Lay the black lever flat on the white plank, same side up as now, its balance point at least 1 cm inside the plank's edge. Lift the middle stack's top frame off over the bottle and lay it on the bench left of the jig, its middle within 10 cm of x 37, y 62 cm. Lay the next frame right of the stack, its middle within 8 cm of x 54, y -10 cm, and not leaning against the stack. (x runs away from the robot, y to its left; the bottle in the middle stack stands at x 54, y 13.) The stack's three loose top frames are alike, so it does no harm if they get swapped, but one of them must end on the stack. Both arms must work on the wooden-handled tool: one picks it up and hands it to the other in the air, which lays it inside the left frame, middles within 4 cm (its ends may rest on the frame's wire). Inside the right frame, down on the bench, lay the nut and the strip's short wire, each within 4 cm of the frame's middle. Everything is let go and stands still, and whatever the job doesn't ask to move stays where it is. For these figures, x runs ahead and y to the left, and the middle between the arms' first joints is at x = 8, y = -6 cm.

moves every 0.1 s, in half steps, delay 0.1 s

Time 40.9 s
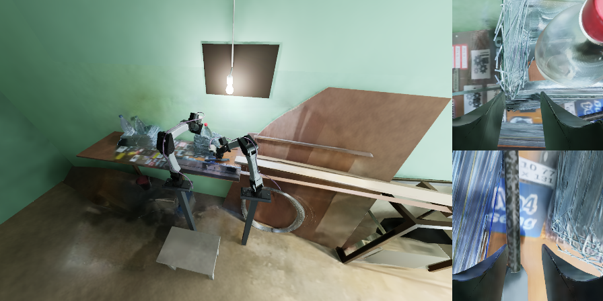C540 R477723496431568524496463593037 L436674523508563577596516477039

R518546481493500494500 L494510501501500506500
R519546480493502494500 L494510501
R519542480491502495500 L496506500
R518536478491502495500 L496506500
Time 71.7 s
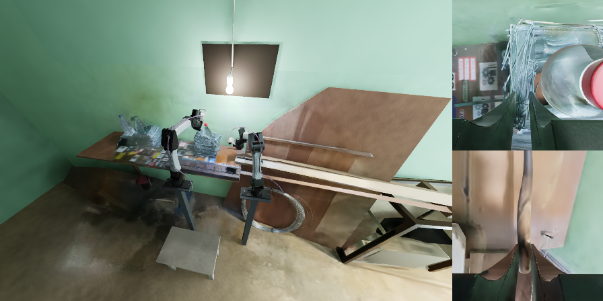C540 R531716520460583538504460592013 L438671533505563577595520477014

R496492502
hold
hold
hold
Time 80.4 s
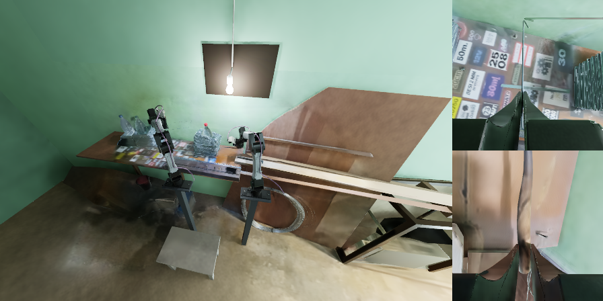C540 R530714520458582539504459591013 L369660523508553585599487498002

L456544463503504505499
L476534472503506505499
L477534473503508505499
L471538471503508505499
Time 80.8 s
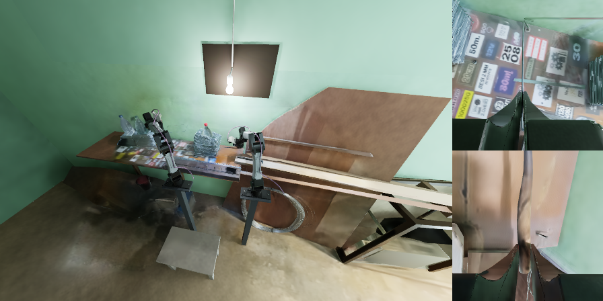C540 R530714520458582539504459591013 L360666519505552585599490500002

L457550465503504505499
L475542474502506504499
L476546476501508502499
L469552477501508502499
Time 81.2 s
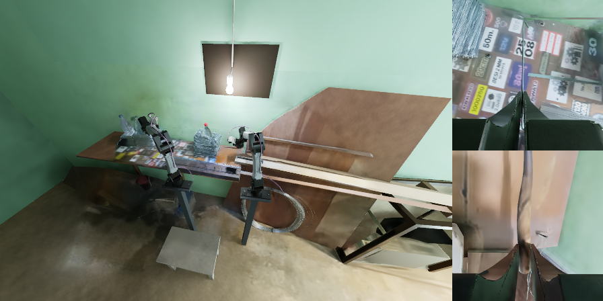C540 R530714520458582539504459591013 L352671515502551586600493502002

L454566473499506503499
L473560480497506499499
L474558481497506499499
L467558478501506502499
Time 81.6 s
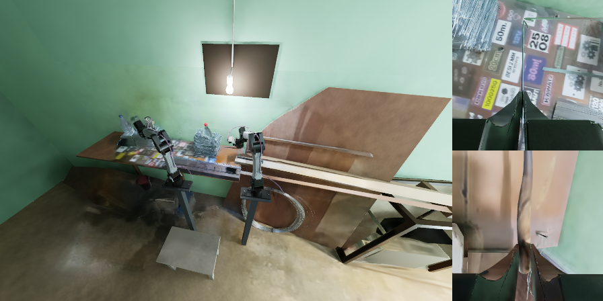C540 R530714520458582539504459591013 L343677511500551586600495503002

L454568473
L475560479499506498499
L477558480499506498499
L472556478501506502499
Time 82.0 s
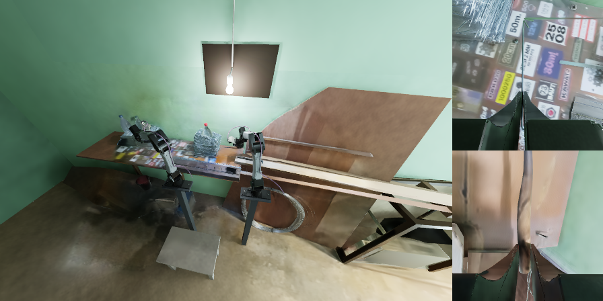C540 R530714520458582539504459591013 L334684507497551586600497505002

L456566472
L475560479499506498499
L478560482499506498499
L475558483501506502499
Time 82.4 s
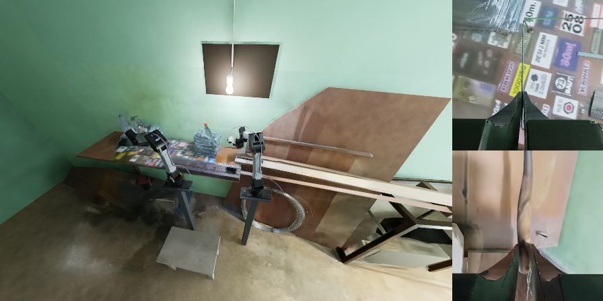C540 R530714520458582539504459591013 L325691503495551586600499506002

L463570478
L480560481501506497499
L482560484502506499499
L481560487503508501499
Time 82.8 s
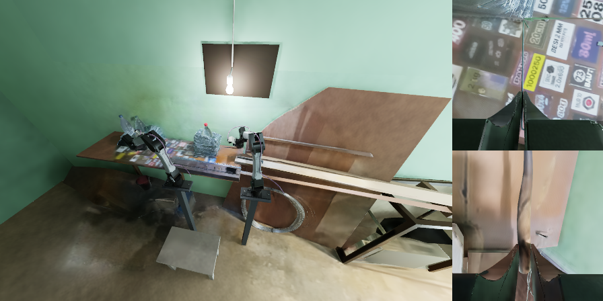C540 R530714520458582539504459591013 L318699500493552585600501507002

L474580481501506497499
L487568486500506496499
L490560487503508496499
L490552493504508498499
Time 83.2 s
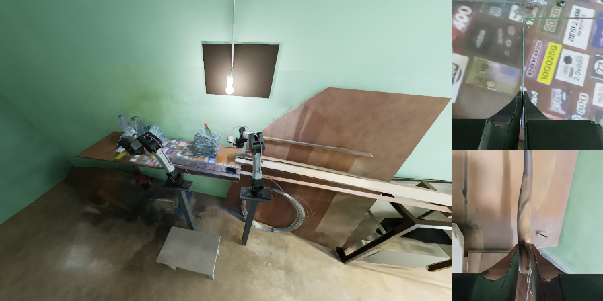C540 R530714520458582539504459591013 L311709497493552585600501508002

L488556493504508498499
L490550493504506498499
L492534497504506500499
L493524499505506502499
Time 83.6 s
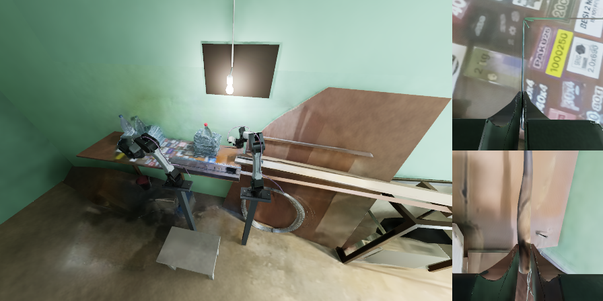C540 R530714520458582539504459591013 L308718495494552585600500507002

L496520500504506500499
L496516502504506500499
L497514504504506500499
L499514503504506500499
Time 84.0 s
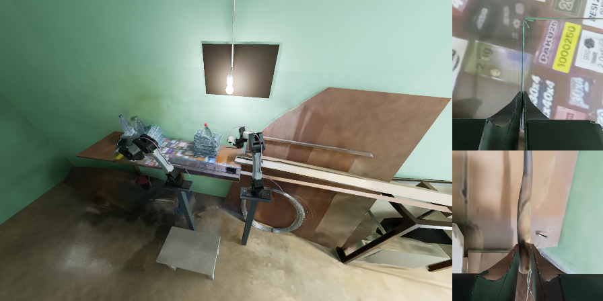C540 R530714520458582539504459591013 L306721494494553585600500507002

L499514503504506500499
L498514501505506502499
L502508504505506502499
L504504505506506499499
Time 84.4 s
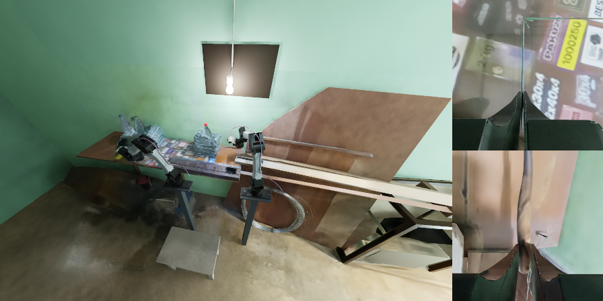C540 R530714520458582539504459591013 L305724493494553585600500507002

L507500506506506499499
L507500506504506500499
L507500506504504500499
L507500506504504500499
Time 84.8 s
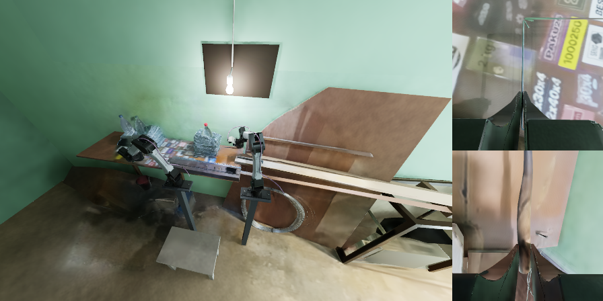C540 R530714520458582539504459591013 L305724493494552585600501506002

L507502506
L510504502
L507506501
L506506499
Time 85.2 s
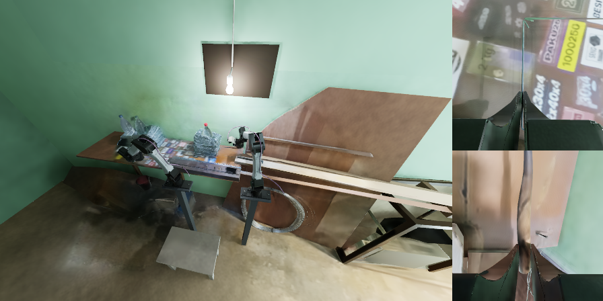C540 R530714520458582539504459591013 L305723494495550586600501505002

L506506499
L506506499
L505508497
L506508499
L504506498
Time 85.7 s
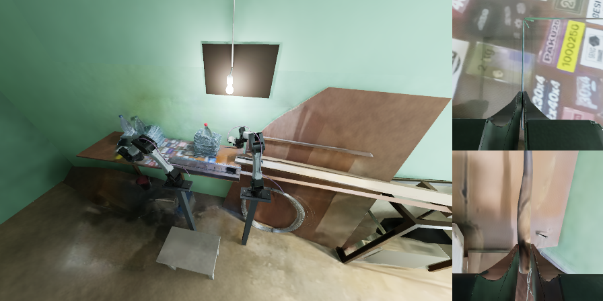C540 R530714520458582539504459591013 L305723494496550587600501504002

hold
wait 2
R499494483494504501490 L500514500
R495490465488508503490 L500528500
R494480439480514505490 L502534499
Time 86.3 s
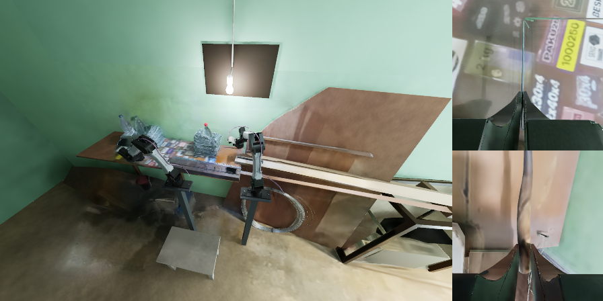C540 R530715519459583538504460592013 L305725494496550587600501504002

R491470425475520507490 L504532498
R488476426477520508490 L502522499
R484480424476522509490 L498516501
R485486412468524508490 L498518501
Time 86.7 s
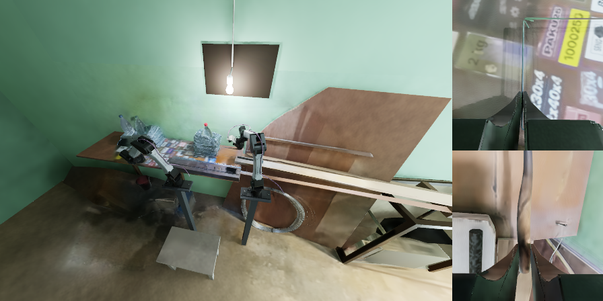C540 R531710510459585533513470594013 L306730494496550586600500504002

R486490418470522507490 L500516500
R482486420473522508490 L502510499
R481486412469524510490
R482488418471522509490
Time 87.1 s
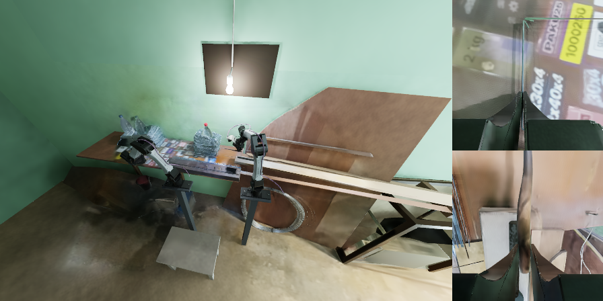C540 R530706496460589524525486596013 L306732494496550586600500504002

R468484422472522511490 L498498501500500500514
R456484419471524514490 L498498501500500500512
R452488425471522514490 L498498501500500500509
R439488436474522514490
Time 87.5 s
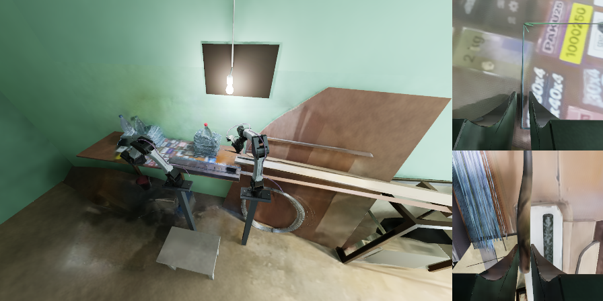C540 R526703487459589519534496594013 L306732494496550586600500504013

R425488444475524516490
R424490451476522515490
R420486460479522516490 L498480501
R413482470483522517490 L498460501
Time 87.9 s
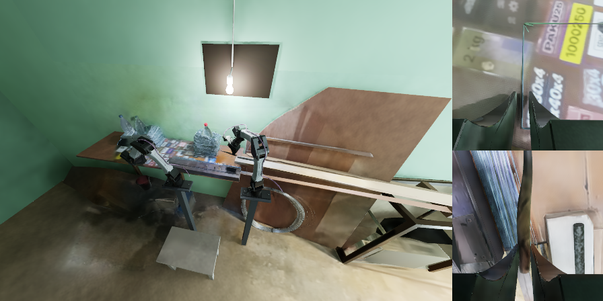C540 R516702478456589513544508589013 L306733494497551586600499504013

R423482481487518515490 L495452503
R424480489489518514490 L505428502502500508507
R427484494491518513490 L520404500502500510507
R425488495491516513490 L528388498504500514505
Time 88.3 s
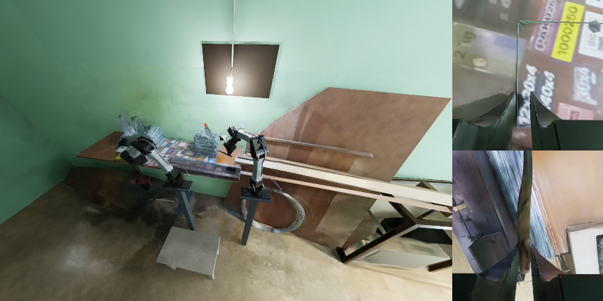C540 R506700476453587514550513586013 L308731493499552585600495504018

R429496494487516510490 L540392495503498512511
R431500495486516509490 L552408493503498505511
R430500497488516508490 L563418493500498500506
R448502498491512504490 L547438498
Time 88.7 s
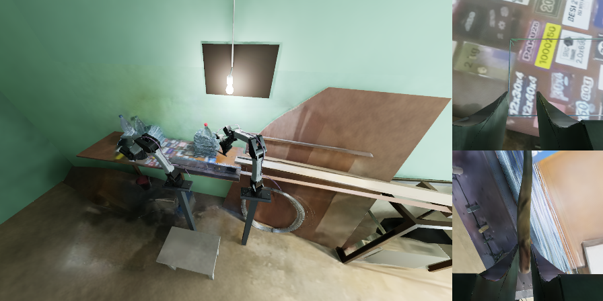C540 R495698474448584514555519582013 L316715491497550586600499504030

R453502500493512503490 L551440496497498499508
R453502502493512503490 L562444491497498493508
R446500503494512505490 L575438489496498491505
R457504502493510503490 L553444495
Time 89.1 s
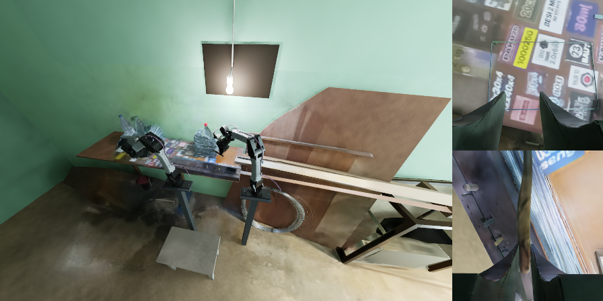C540 R490697473447584515557522579013 L323709490499552586600495504038

R459504502493510503490 L558454493496496491500
R453504502495510503490 L571466487492494482500
R445502501495510503490 L585466483490494478500
R456504501495508503490 L558466488494496487500
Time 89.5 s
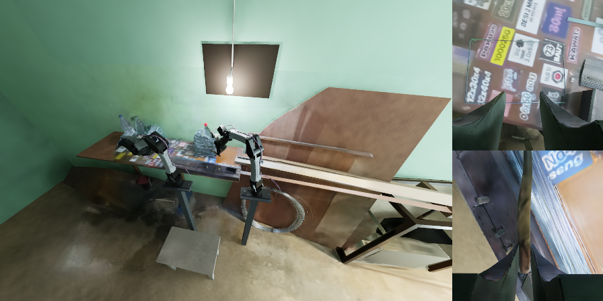C540 R484696473446583515560525576013 L333703488503554584599487505038

R461504503495508503490 L560470487493496486500
R462504504495508503490 L572476484493496479500
R455504503496508502490 L588474481491496476500
R466506503496506502490 L561476489495496485500
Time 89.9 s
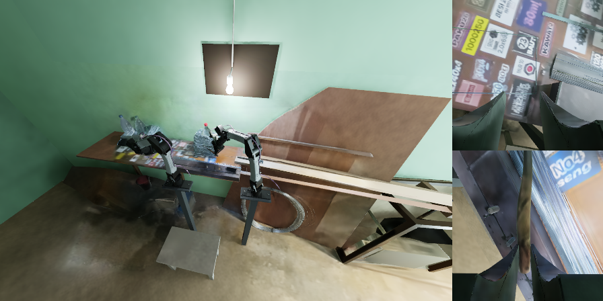C540 R479695472445582516562528574013 L344700485509557582597475507038

R465506501496508502490 L561476489494496483500
R464506504496508502490 L574482483491494476500
R454504501495508503490 L590478480490494474500
R465508501496506500490 L560478487492496484500
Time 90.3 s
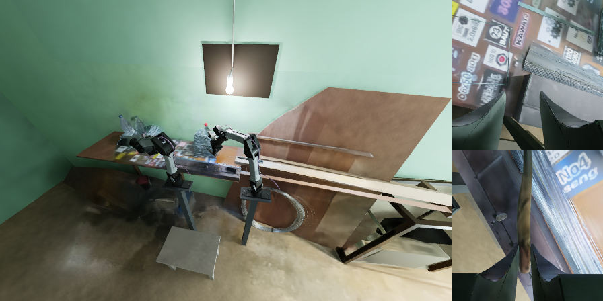C540 R475695472444581517563529572013 L355697483516559579593463509038

R468508502496506500490 L562480486492496484500
R469508504496506502490 L571484482490496478500
R466506503496506502490 L587478479490496474500
R472508502 L560482487494496483500
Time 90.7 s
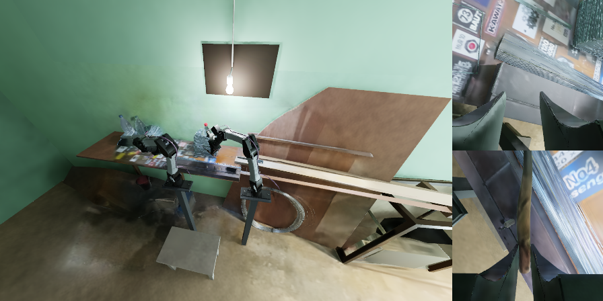C540 R471694471443580516564531570013 L366695480522560576587453512038

R475508503 L562484486493494481500
R476508505 L576484482491494476500
R475510503497504499490 L592480479489496472500
R478510501 L564482486493496481500
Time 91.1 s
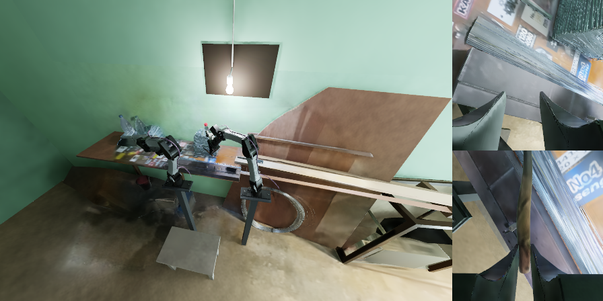C540 R469694471442580517565532569013 L377693478528561574581443516038

R478510501 L564484486494496478500
R478510504497504499490 L576484482492496473500
R475510503 L592480479490496469500
R478512501 L565482487494496478500
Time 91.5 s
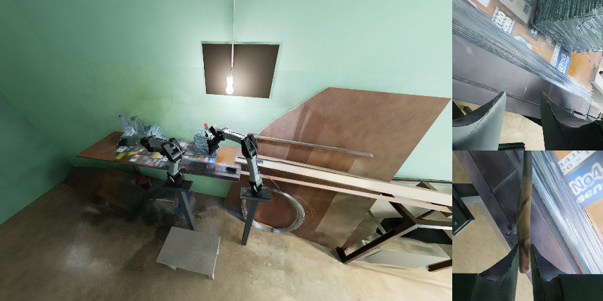C540 R468694471442580517565533568013 L388691475535561571574435519038

R478510501 L567482487493494477500
R478510501497504499490 L576484484491494471500
R476510500 L594480478490494465500
R478512501 L568484484493494475500
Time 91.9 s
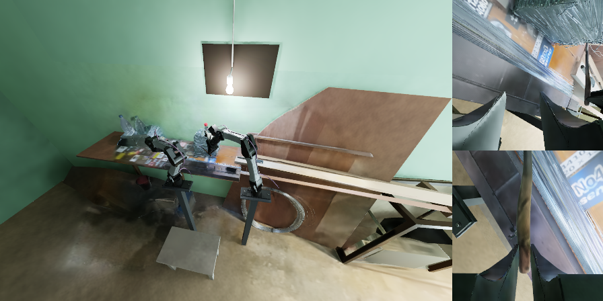C540 R466693471442580517566534567013 L398689473541559569566428522038

R481512502 L568484484491494471500
R486512502 L575484481489494467500
R486512502 L591480477488494464500
R486512504 L565484483489494472500
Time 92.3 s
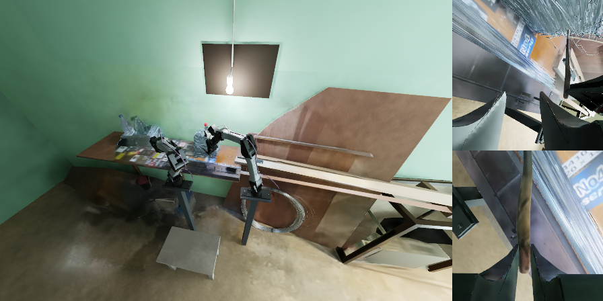C540 R465694471442580517566534567013 L410687470548556567556421526038

R490512502 L565486487489492472500
R495506503 L574490488487492468500
L589490483483490464500
L561492485481486469500
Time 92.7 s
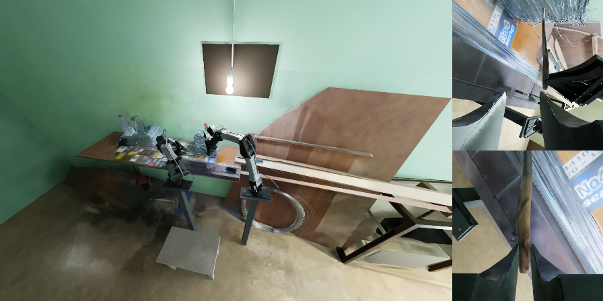C540 R464695471443580517567534566013 L422684468556550566549416523038

L553506500477482475500
L549518515481484482500
L550522517481482487500
L535524519479476488500
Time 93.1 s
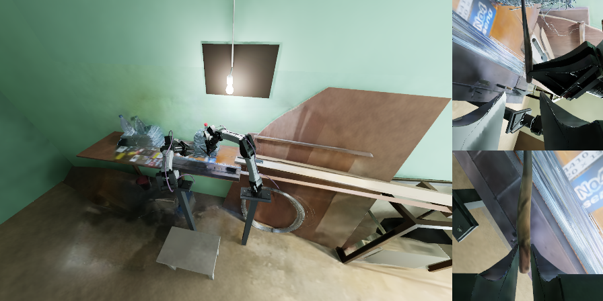C540 R464695471443580517567534566013 L434683468563546563541412523038

L521522521483476492500
L510518522489476494500
L507516521493480499500
L506514517496484500500
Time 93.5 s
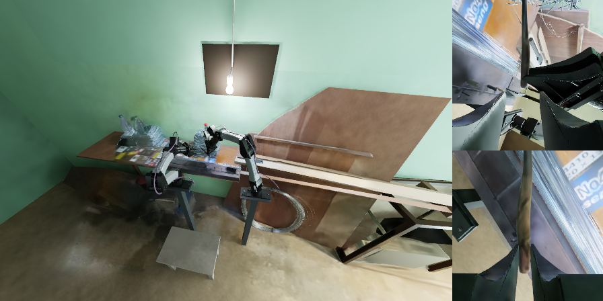C540 R464695471443580517567534566013 L440686470562548562537412531038

L504514518496486500500
L503514516496486500500
L505516515496488502500
L507514514498490501500
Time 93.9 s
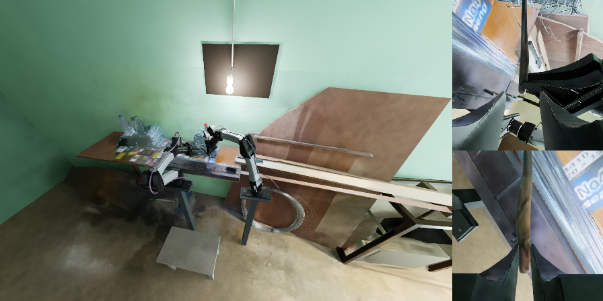C540 R464695471443580517567534566013 L442687471561548563536412532038

L501512513498490501500
L495510509498490501500
L494506507498492501500
L494504505500492500500
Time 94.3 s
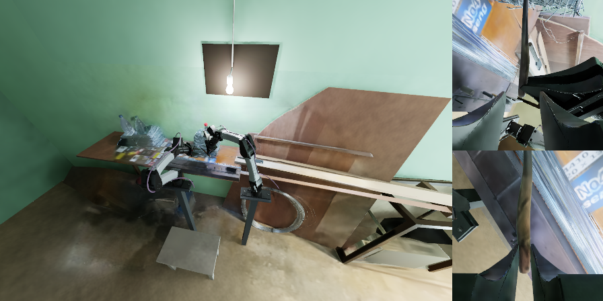C540 R464695471443580517567534566013 L443688472560549563535413534038

L495504504500494500500
L495504504500494500500
L497502504
hold
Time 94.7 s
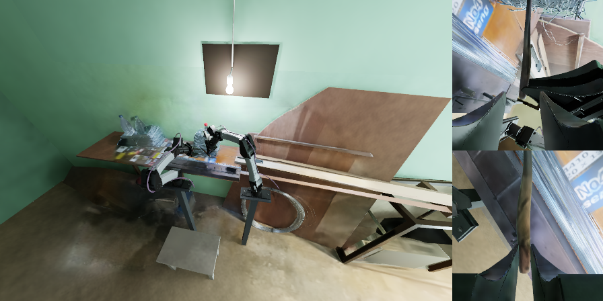C540 R464695471443580517567534566013 L443689473559549564535413535038

hold
hold
hold
hold
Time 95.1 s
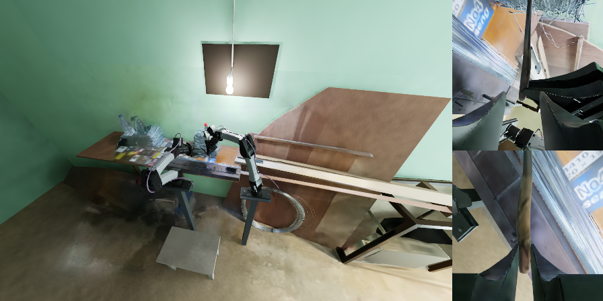C540 R464695471443580517567534566013 L443688473558549565534413535038

hold
L510508513
L521514526499502498500
L516520521
L516528521489500501500
L516520521
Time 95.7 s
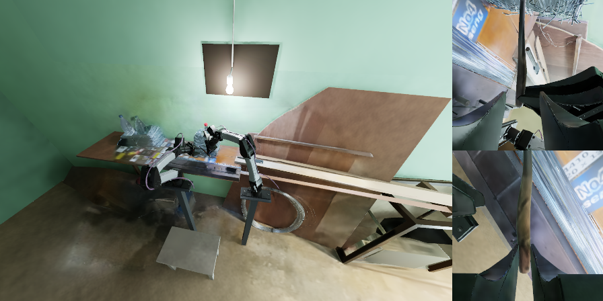C540 R464695471443580517567534566013 L446689476560547564534412533038

L517520523
L513520518
L506516513
L505514511
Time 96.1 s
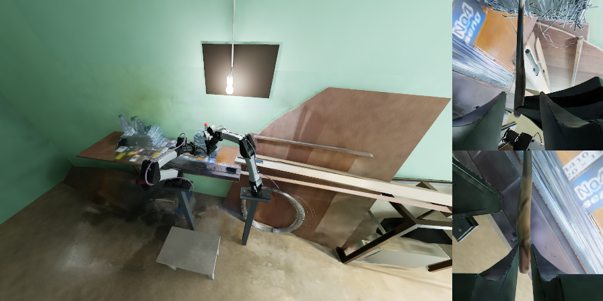C540 R464695471443580517567534566013 L449691479561548563534412534038

L506514513
L509514514
L508516512
L507516510
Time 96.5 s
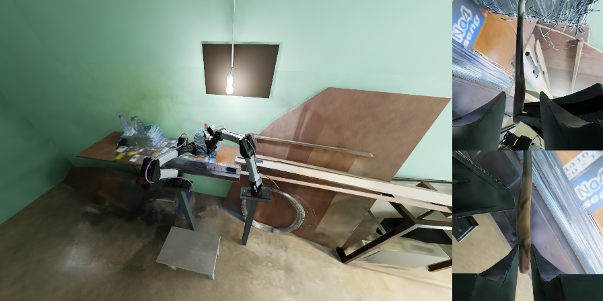C540 R464695471443580517567534566013 L450692481560548564534412534038

L503512507
L502510504
L499506503498500501462
L499506503498500501462
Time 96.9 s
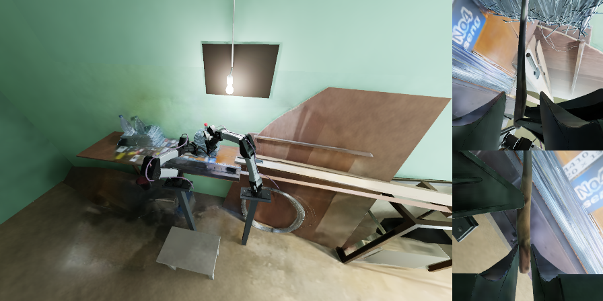C540 R464695471443580517567534566013 L451694482560548564534413535027

L499506503498500501483
L499504503498500501490
L499504503498500501490
L498504501498500501490
